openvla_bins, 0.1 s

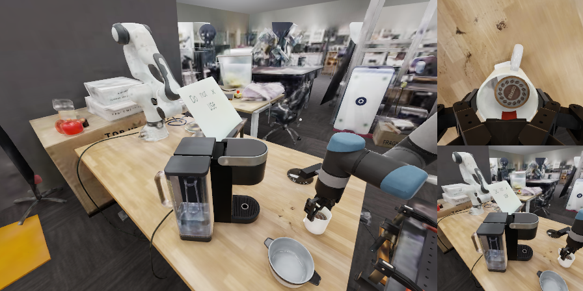R 351 239 605, 3 87 50, 92 -22 32, 70. Camera 594, -3 -86 -50

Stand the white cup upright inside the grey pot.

128 123 125 128 128 128 90
